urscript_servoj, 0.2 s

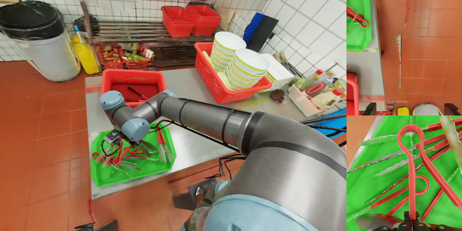R joints 115 -79 113 -111 -92 81, 345 1 89, -20 -13 -97, 80 56 -24, 4. L joints 73 -126 111 -102 -82 -16, 373 362 435, 47 0 -88, -1 100 -1, 87. Camera 82 0 776, 47 -31 -83, -32 -93 17
servoj([2.0141, -1.3715, 1.9775, -1.9385, -1.6048, 1.4058]) # right
rq_move(244) # right
servoj([1.2727, -2.1961, 1.9321, -1.7786, -1.4298, -0.2788]) # left
rq_move(1) # left

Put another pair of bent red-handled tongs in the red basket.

servoj([2.0131, -1.4051, 1.9482, -1.8804, -1.6051, 1.4051]) # right
rq_move(254) # right
